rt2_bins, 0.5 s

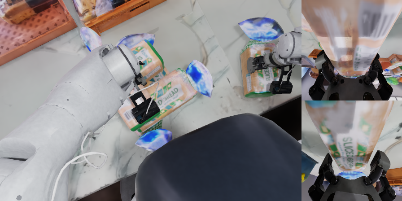R 283 -493 96, 1 0 -100, 38 92 1, 119. L 378 33 307, 5 -2 -100, -17 98 -3, 109. Camera 193 28 1072, 15 -7 -99, -41 -91 0

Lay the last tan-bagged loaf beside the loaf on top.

0 129 127 123 128 129 128 86 128 128 124 129 127 128 0
